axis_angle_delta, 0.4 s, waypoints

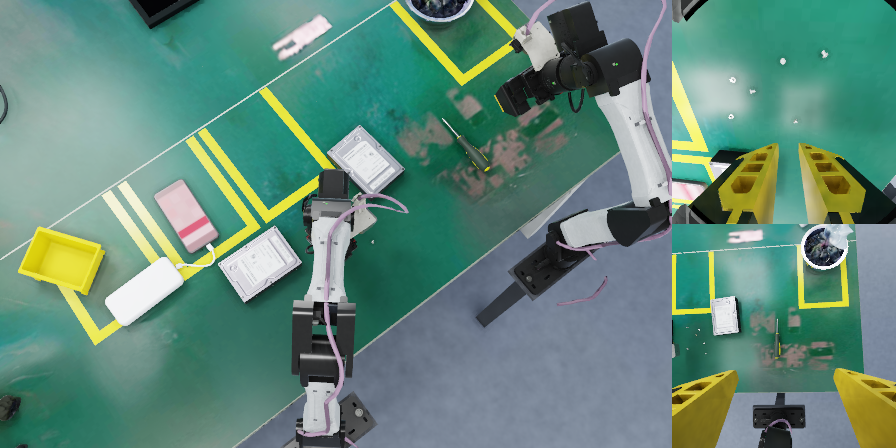R 270 -353 300, 46 2 -89, -1 -100 -3, 94. L 289 73 55, 3 -2 -100, -100 -9 -3, 21. Camera -20 297 1413, 24 -18 -95, -60 -80 0

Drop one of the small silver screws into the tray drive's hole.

left position: 0.2 -1.1 0.0; rotation: 0.03 -0.09 -1.00 33.8; gripper: 2.0
